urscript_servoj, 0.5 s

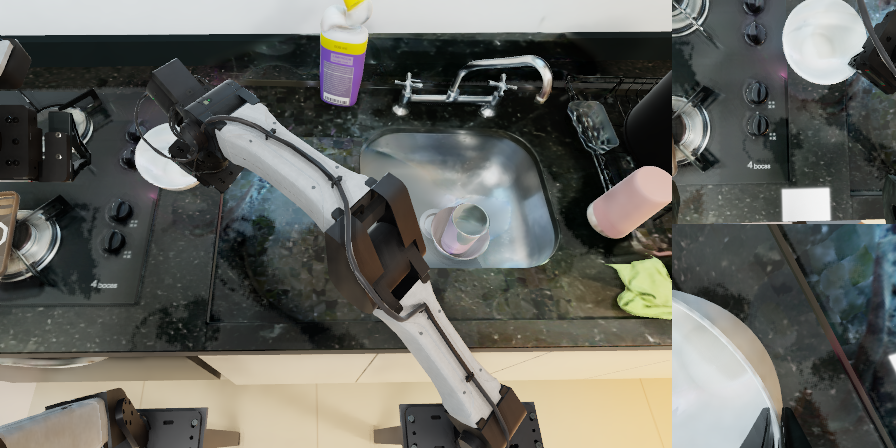R joints 46 145 139 -59 -1 78, 404 175 255, 27 32 -91, -47 -78 -41, 6. L joints 13 77 97 -83 7 11, 277 295 474, 46 -1 -89, 0 -100 1, 98. Camera -5 -8 870, 45 -6 -89, -2 -100 5
servoj([0.8046, 2.5301, 2.4174, -1.0320, -0.0240, 1.3652]) # right
rq_move(239) # right
servoj([0.2300, 1.3508, 1.6975, -1.4504, 0.1176, 0.1977]) # left
rq_move(0) # left

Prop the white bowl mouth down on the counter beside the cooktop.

servoj([0.7933, 2.5524, 2.4810, -1.0768, -0.0280, 0.8755]) # right
rq_move(255) # right
